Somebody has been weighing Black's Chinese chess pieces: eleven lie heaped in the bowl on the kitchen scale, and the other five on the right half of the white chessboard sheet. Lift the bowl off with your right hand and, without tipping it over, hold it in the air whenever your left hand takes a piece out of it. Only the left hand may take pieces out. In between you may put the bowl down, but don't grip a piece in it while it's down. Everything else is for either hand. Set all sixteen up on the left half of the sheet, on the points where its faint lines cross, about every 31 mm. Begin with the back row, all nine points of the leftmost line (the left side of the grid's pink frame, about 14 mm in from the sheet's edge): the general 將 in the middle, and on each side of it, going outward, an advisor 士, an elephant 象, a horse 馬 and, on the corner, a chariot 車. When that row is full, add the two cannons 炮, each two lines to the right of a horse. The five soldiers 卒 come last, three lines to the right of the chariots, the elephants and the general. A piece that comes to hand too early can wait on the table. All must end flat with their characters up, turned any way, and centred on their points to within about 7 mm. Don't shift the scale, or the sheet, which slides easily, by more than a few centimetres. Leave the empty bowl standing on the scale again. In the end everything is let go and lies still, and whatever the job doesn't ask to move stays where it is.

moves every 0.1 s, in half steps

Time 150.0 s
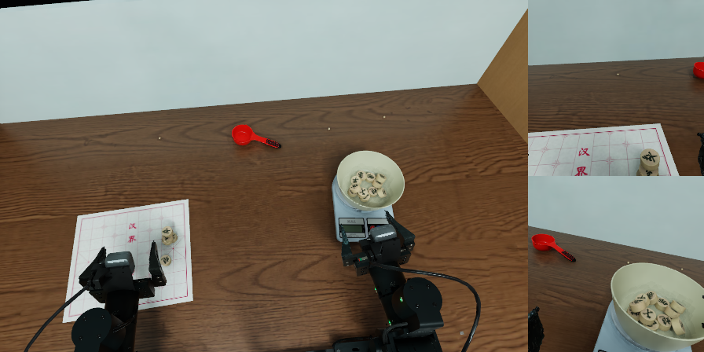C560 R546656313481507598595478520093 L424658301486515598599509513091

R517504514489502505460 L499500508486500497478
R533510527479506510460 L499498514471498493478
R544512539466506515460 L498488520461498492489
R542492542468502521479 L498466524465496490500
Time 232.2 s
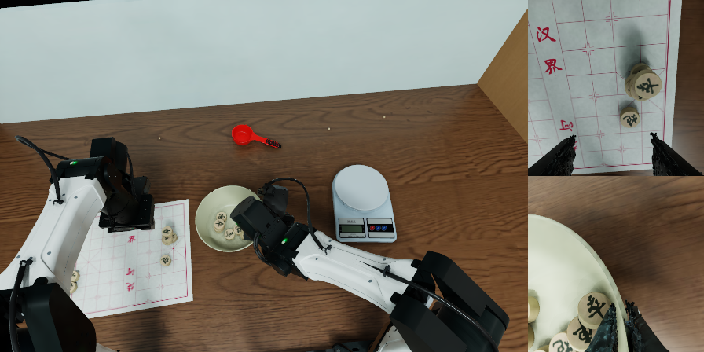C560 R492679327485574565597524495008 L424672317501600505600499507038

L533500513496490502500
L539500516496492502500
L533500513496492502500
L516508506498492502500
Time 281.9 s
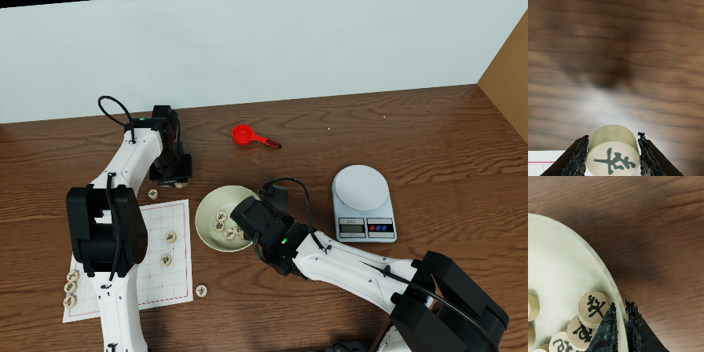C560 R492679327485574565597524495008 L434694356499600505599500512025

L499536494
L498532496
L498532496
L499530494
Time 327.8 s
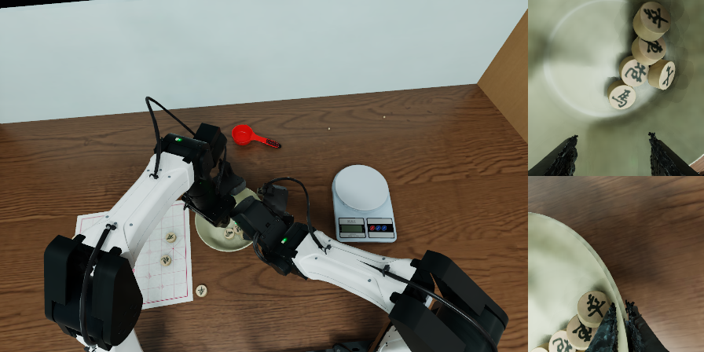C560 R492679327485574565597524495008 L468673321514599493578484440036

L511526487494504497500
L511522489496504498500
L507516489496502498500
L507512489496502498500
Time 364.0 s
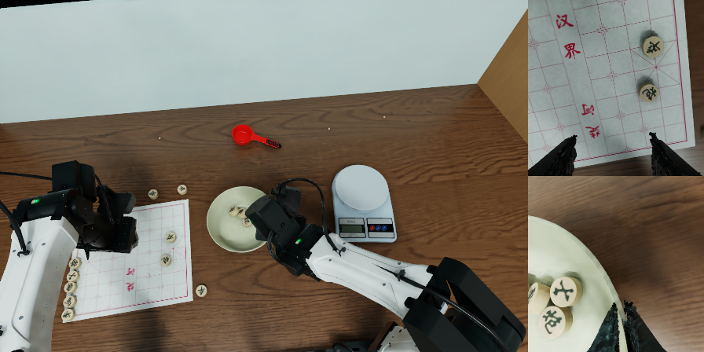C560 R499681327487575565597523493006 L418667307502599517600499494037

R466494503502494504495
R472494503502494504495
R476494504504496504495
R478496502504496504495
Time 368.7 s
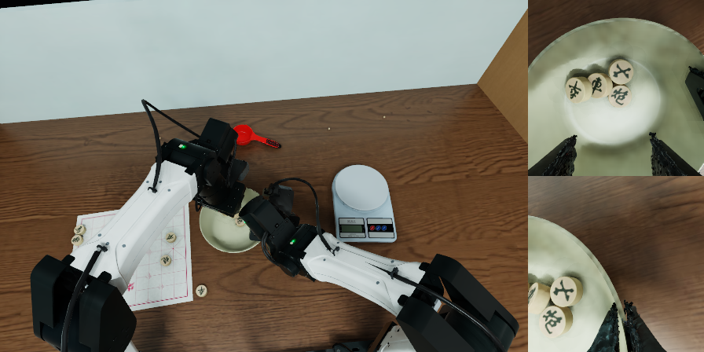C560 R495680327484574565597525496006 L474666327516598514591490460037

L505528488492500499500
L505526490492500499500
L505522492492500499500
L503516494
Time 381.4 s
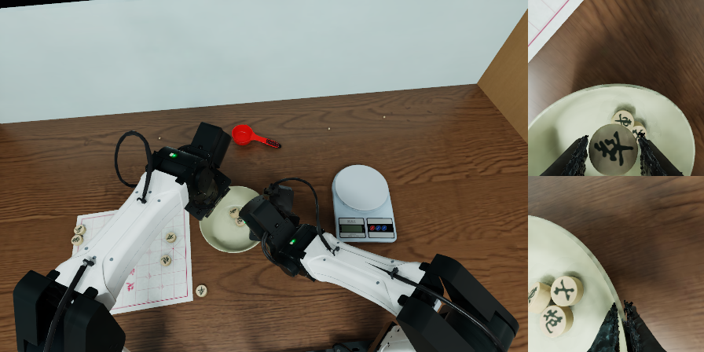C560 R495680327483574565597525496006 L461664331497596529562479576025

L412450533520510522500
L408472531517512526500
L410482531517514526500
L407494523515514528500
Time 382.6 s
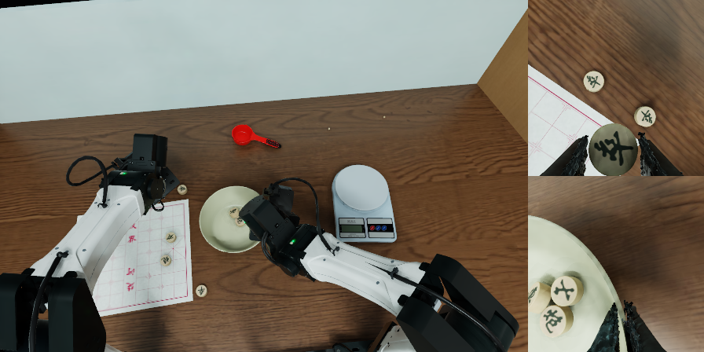C560 R495680327483574565597525496006 L426672343472584547574488566025

L439506504506510521500
L434510513510510521500
L418520514510510525500
L441518504502508520500
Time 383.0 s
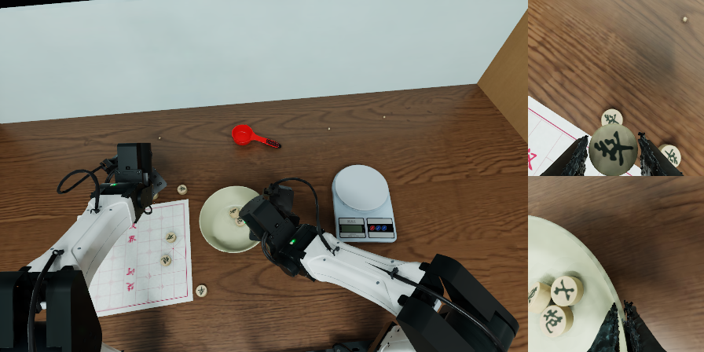C560 R495680327483574565597525496006 L415675347465576554577491564025

L445530503498508520500
L441538510502510520500
L431546509502508522500
L442556500498508520500
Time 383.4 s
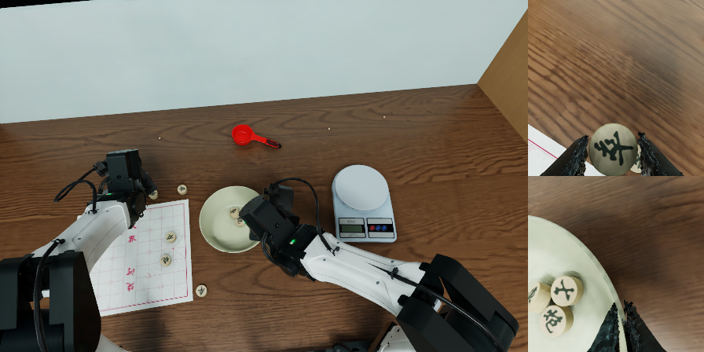C560 R495680327483574565597525496006 L405681350459570558579495561025

L462556496497508514500
L474550495495506510500
L480538496495504508500
L486530497497504506500
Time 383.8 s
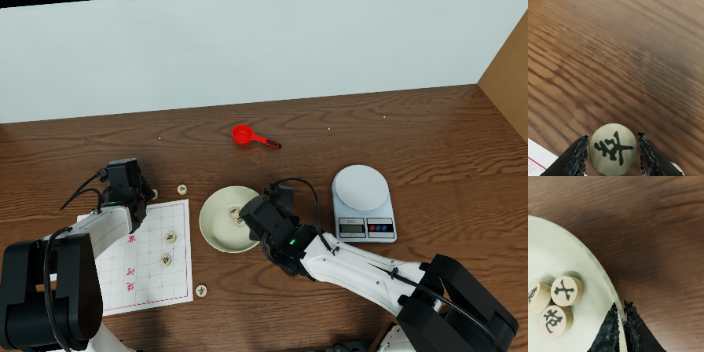C560 R495680327483574565597525496006 L402688350457569559580499560025

L490524497
L490524495
L491522493
L490520495
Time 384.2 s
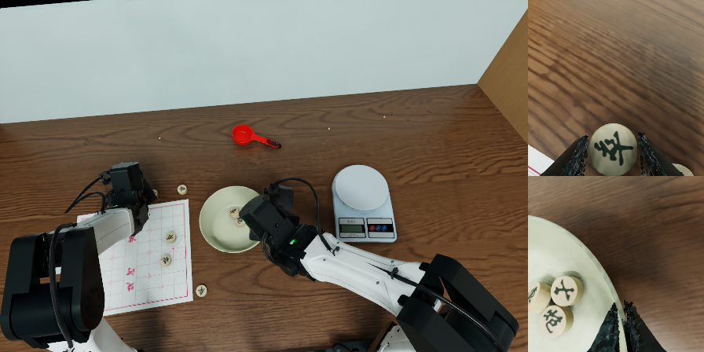C560 R495680327483574565597525496006 L402692350457569559581500559025

L490520495
L492518495
L493514493
L492506495
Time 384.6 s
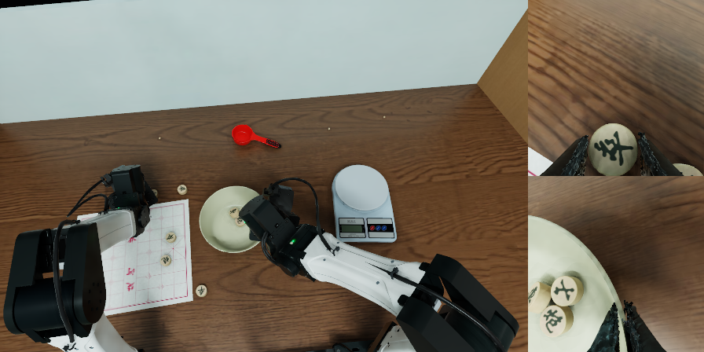C560 R495680327483574565597525496006 L402694350457569558581500559025

L492502497
L492502497
L492500497
L492500497
L494502497
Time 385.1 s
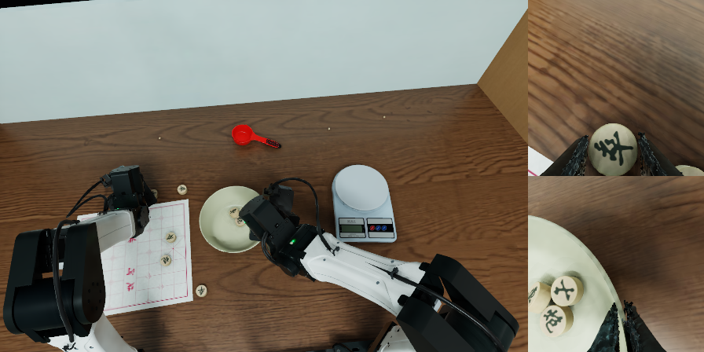C560 R495680327483574565597525496006 L401695349456569558581501559025

hold
hold
hold
hold
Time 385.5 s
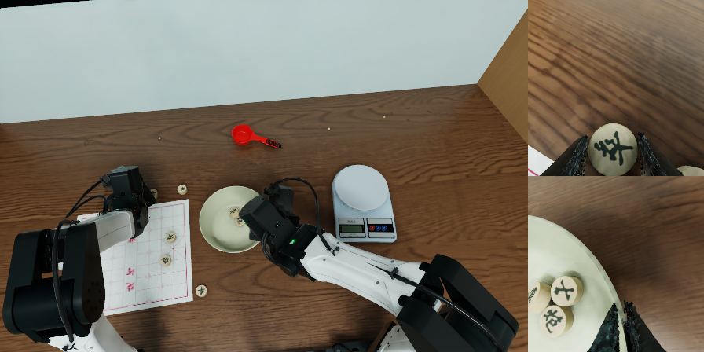C560 R495680327483574565597525496006 L400695349456568558581501559025

L500508500
L500514502
L498522500
L500518500
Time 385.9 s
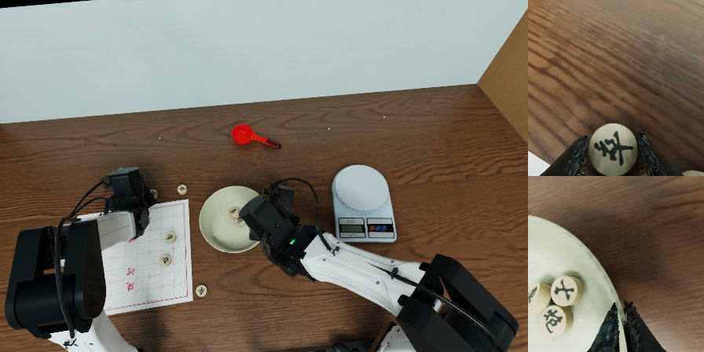C560 R495680327483574565597525496006 L400697350456568559581501559025

L500516500
L502512502498502498500
L502516500
L504516500
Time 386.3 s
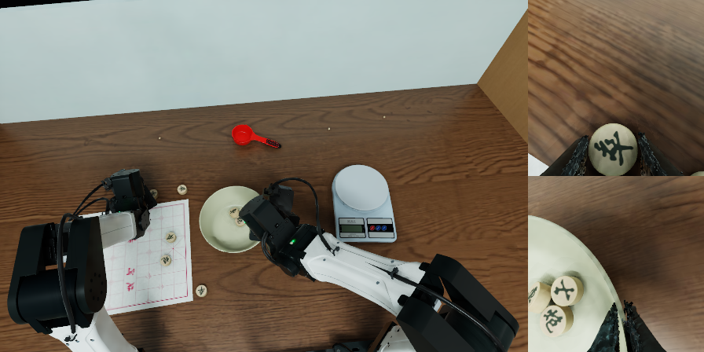C560 R495680327483574565597525496006 L400699349456569558581501559025

L504510502
L504506500
L504502500
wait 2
L504500502
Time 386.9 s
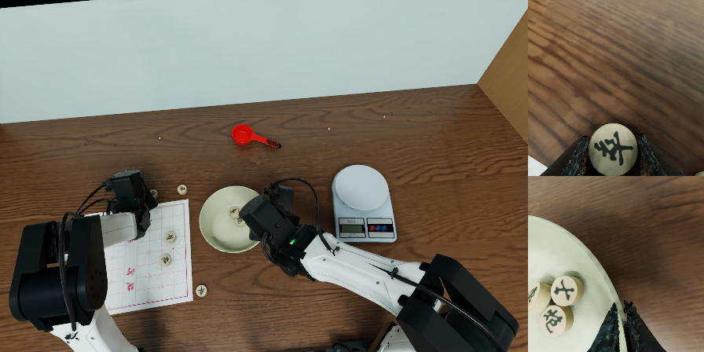C560 R495680327483574565597525496006 L400700349457569558581501559025

hold
hold
hold
hold
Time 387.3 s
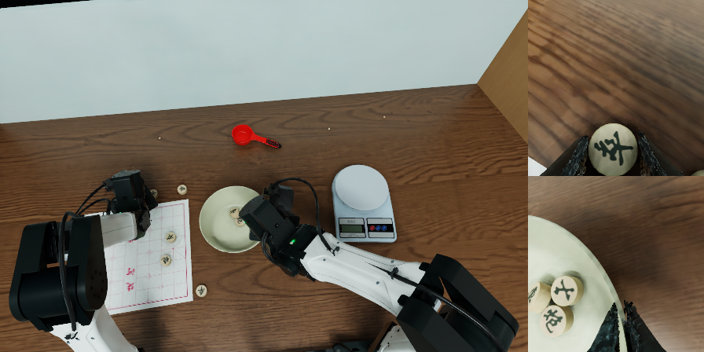C560 R495680327483574565597525496006 L400700349457569558581501559025

L500500502498500500514
L500500502498498500514
L500498502500498500508
L500496504
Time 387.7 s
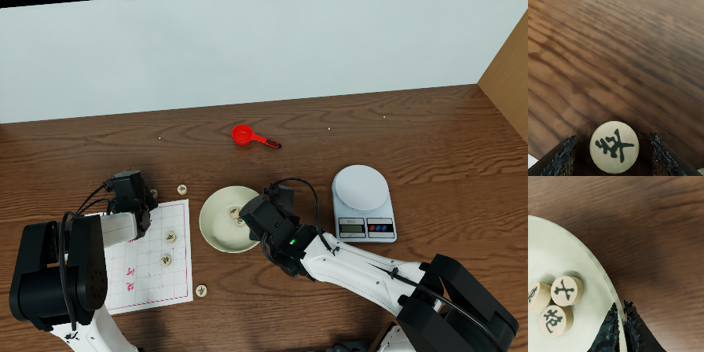C560 R495680327483574565597525496006 L400700349457570557581501559038

L500496504
L500496504
L499478510506500503500
L497458514510500503500
L494440519514500503500
L493420525519500506500
L502396524518500504500
L512384517514502501500
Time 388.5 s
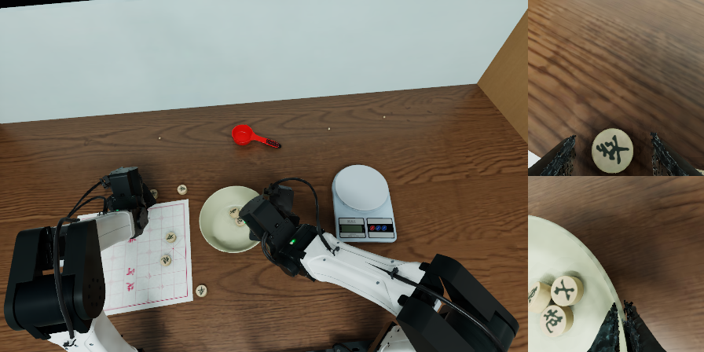C560 R495680327483574565597525496006 L400695349457569558581501559038

L546380505507506493500
L575382497502510484500
L603386494498514478500
L613388497501516472500
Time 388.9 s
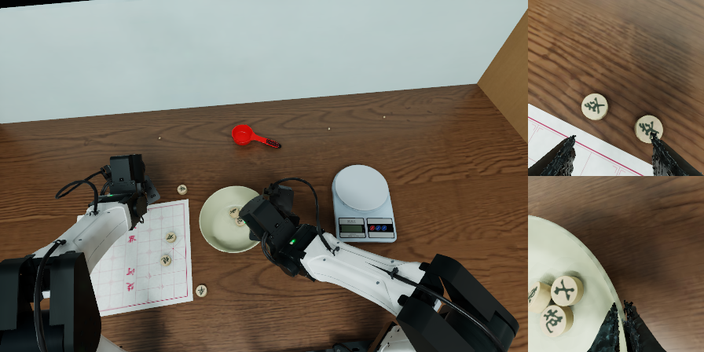C560 R495680327483574565597525496006 L411682345465578552584502554038

L607404497501512472500
L599420498503510472500
L591432495501510474500
L591442491499510474500
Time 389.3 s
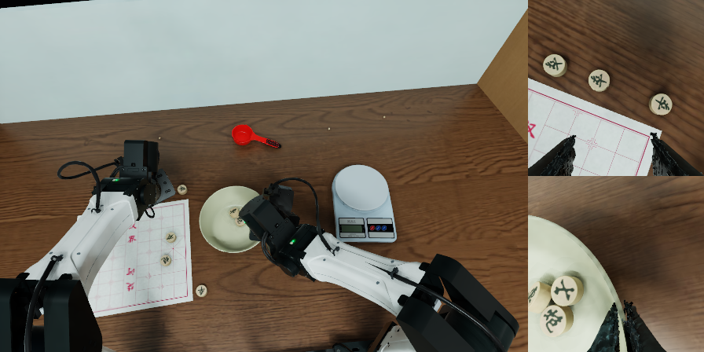C560 R495680327483574565597525496006 L426674341478586546587496549038

L593444491499510474500
L596446490499510474500
L598452488497510474500
L598458486495510473500
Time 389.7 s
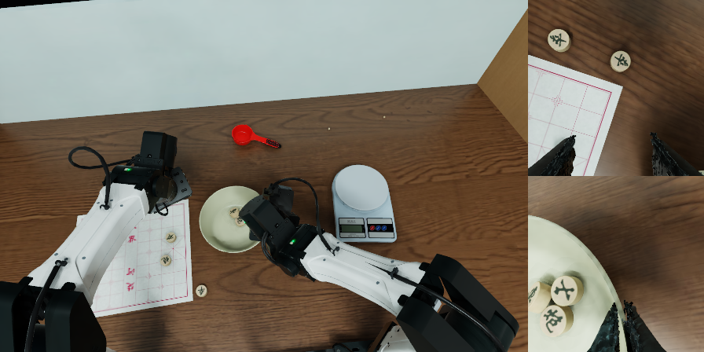C560 R495680327483574565597525496006 L440670338490591540590491544038

L598466486493510473500
L598476484491510473500
L598484482487510473500
L599492478483510474500
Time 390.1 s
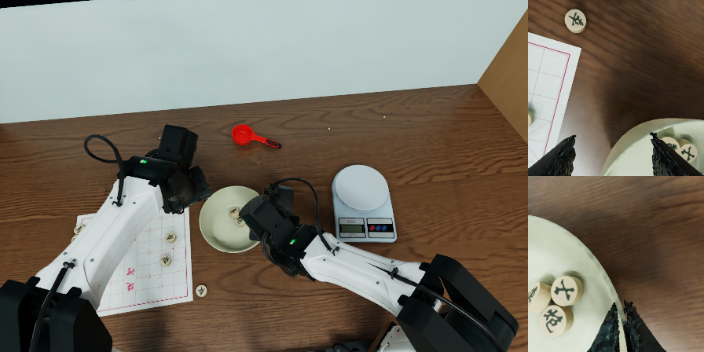C560 R495680327483574565597525496006 L453668334502594533591485539038

L570492487490506479500
L563496490492506481500
L557500490492504483500
L561504490491506485500
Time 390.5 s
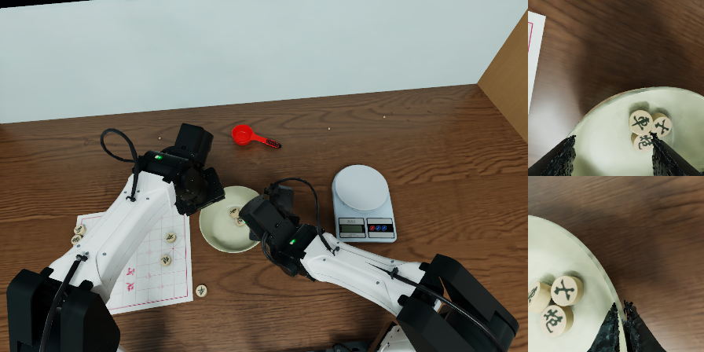C560 R495680327483574565597525496006 L462669332510596527591481537038

L555504489491506485500
L539498494495504489500
L528502497499502492500
L522506500501500494500
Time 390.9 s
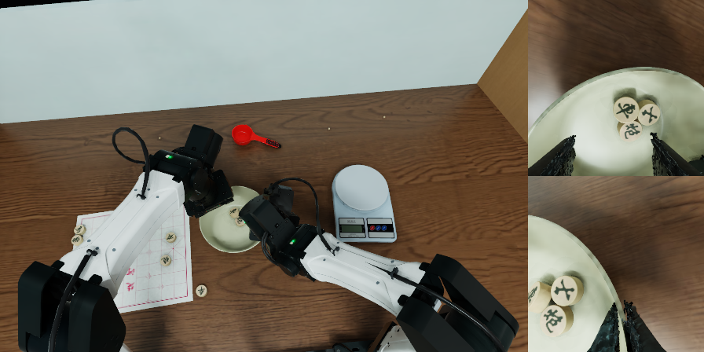C560 R495680327483574565597525496006 L467670331513596524591479536038

L520512502
L516518500
L515524495
L513526491
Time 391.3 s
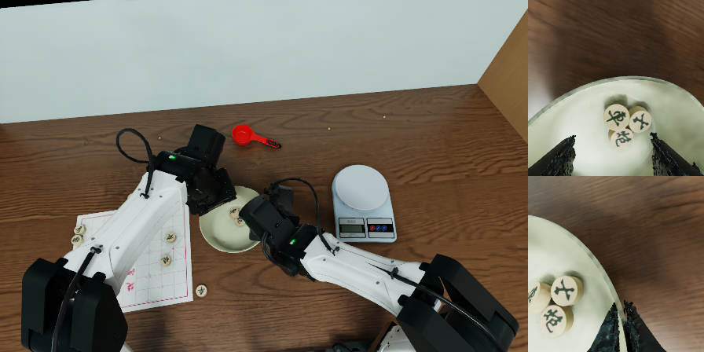C560 R495680327483574565597525496006 L468671333514596526590477536038

L513530487494502497500
L511524487494502497500
L509518487
L509514489
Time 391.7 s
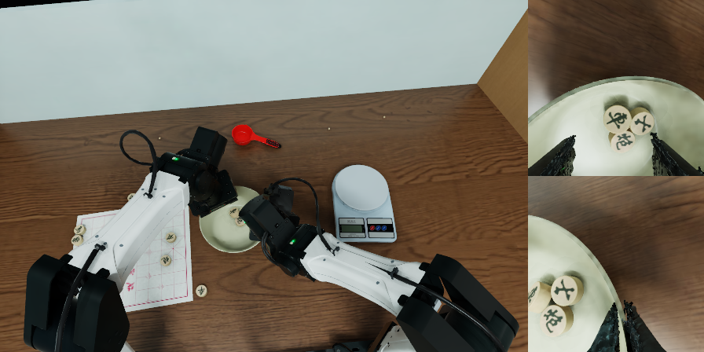C560 R495680327483574565597525496006 L469673333514596525590477536038

L509512489
L509512489
L509512489
L507510491
L505506494
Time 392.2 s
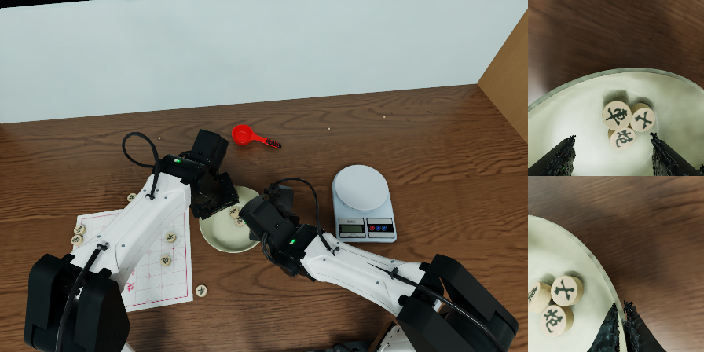C560 R495680327483574565597525496006 L469674332515596524591477536038

L502504498
hold
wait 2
L506518497
L515536495
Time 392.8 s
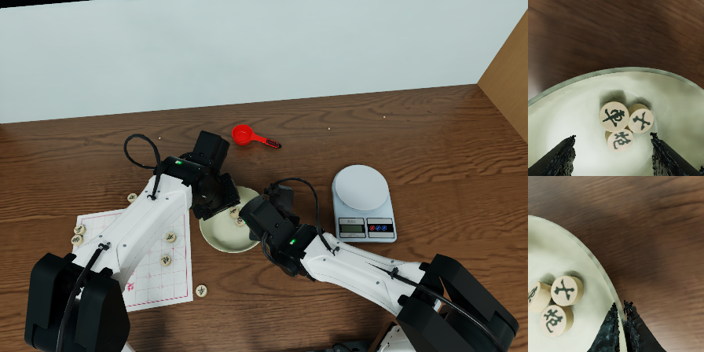C560 R495680327483574565597525496006 L470675332516596524590476535038

L511532493
L507532495
L504528500
L504528500
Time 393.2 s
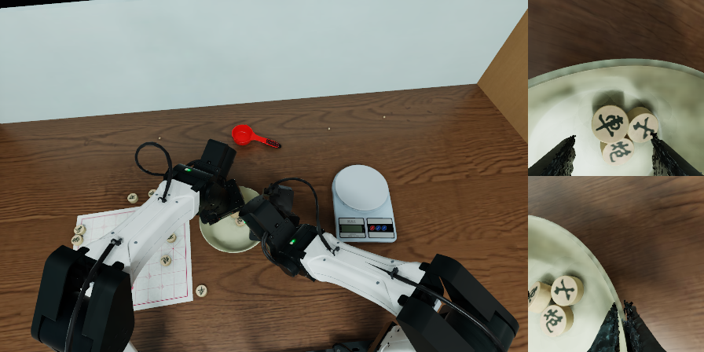C560 R495680327483574565597525496006 L473681331517596524590475535038

L502526498
L500520502
L500512502
L498510502
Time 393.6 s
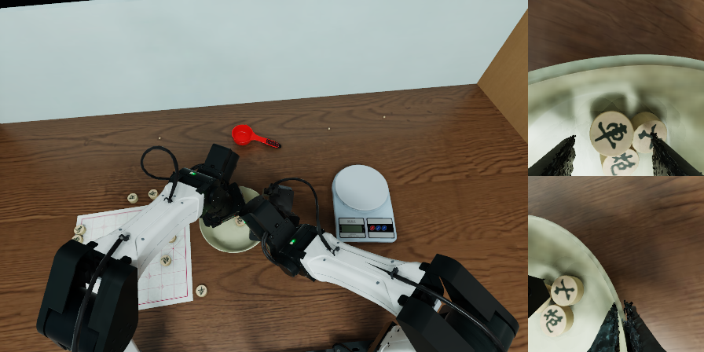C560 R495680327483574565597525496006 L474685331517596523590476535038

L500510502
L500512504
L500514502
L498512502
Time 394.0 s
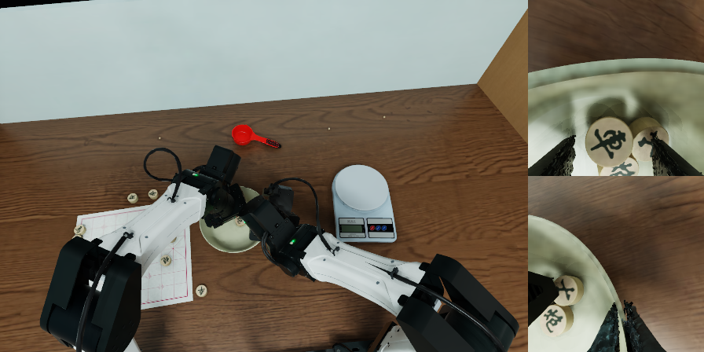C560 R495680327483574565597525496006 L474686331517596523590476535038

L500512502
L498508502
L498504502
L496502502
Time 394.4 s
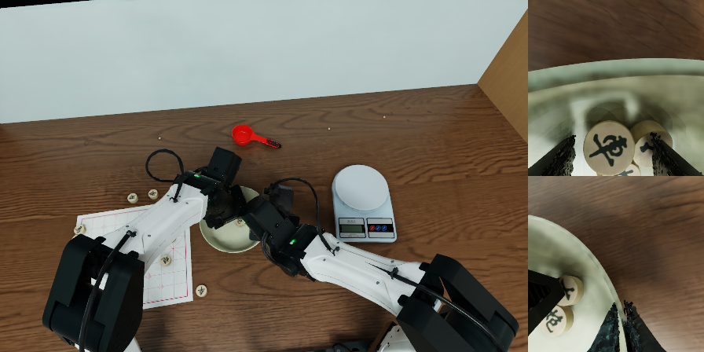C560 R495680327483574565597525496006 L475688331517596523590476535038

L496500502
L496500502
L496500502
L496500502
L496500502
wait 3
L498500502502498500495
L498500502502498500495
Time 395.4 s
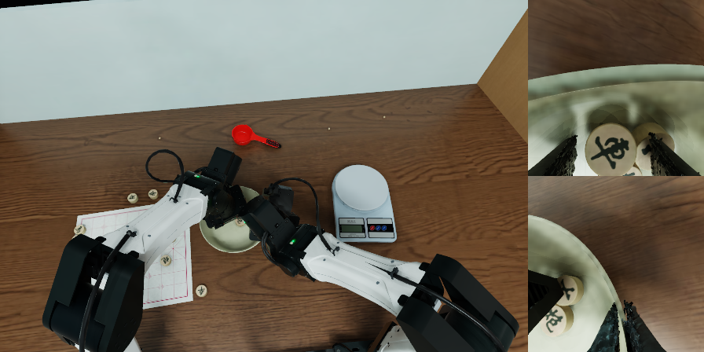C560 R495680327483574565597525496006 L474688331516596524590476536035

L498498500500500500495
L498498498500500500495
L498498500500500500495
L498498500500500500495
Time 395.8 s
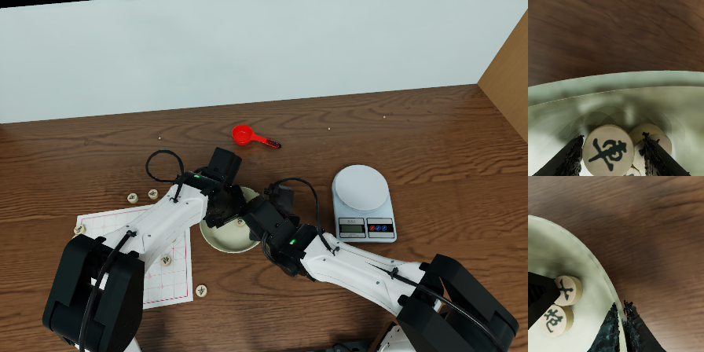C560 R495680327484574565597525496006 L474688332516596524590476536029

L500498500500500500495
L500498498500500500495
L500498498500500500495
L500498498500500498495
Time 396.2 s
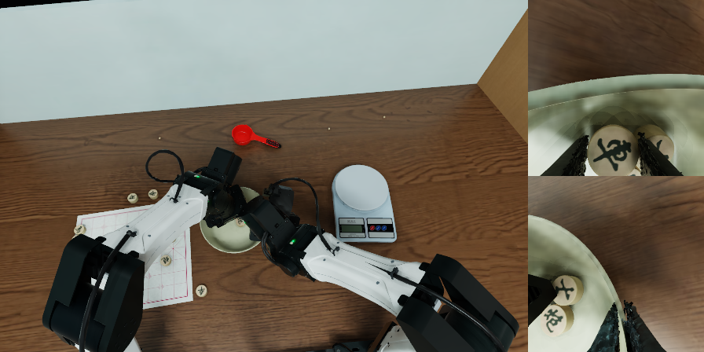C560 R495680327484574565597524496006 L474688332516596524590476536025

L500498498500500498495
L500498498500500498495
L500490498502500498508
L498482500504500496500
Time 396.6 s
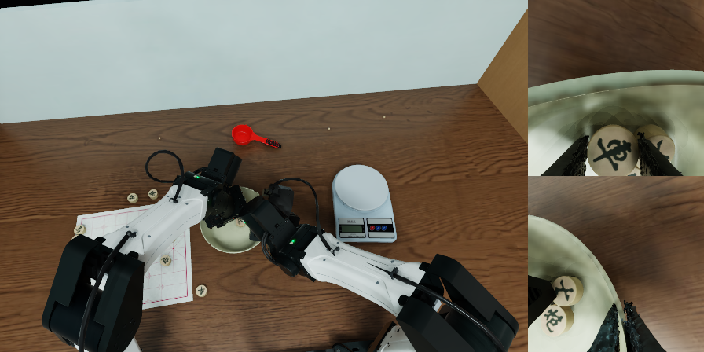C560 R495680327484574565597525496006 L474688331516596524590476536024

L498474500506500497500
L500466502509500495500
L500448504509502495500
L497434506509502495500
